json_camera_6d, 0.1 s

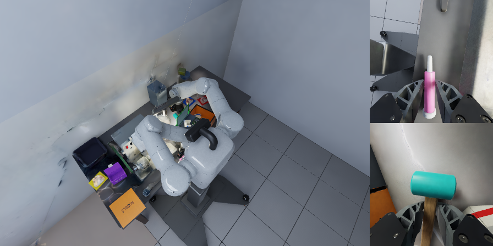R -36 -71 1537, 7 63 77, -65 -56 52, 21. L -20 254 1319, -19 65 74, -80 -54 26, 18. Camera 1260, 1 -56 -83
{"right": {"position": [-0.036, -0.071, 1.537], "rotation": [-0.761, 0.533, -0.371, -0.646, -0.563, 0.516], "gripper": 0.021}, "left": {"position": [-0.020, 0.254, 1.319], "rotation": [-0.567, 0.541, -0.620, -0.801, -0.538, 0.263], "gripper": 0.018}}

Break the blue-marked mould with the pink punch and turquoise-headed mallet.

{"right": {"position": [-0.035, -0.070, 1.539], "rotation": [-0.761, 0.534, -0.368, -0.645, -0.564, 0.515], "gripper": 0.012}, "left": {"position": [-0.019, 0.254, 1.321], "rotation": [-0.567, 0.543, -0.620, -0.802, -0.536, 0.263], "gripper": 0.009}}
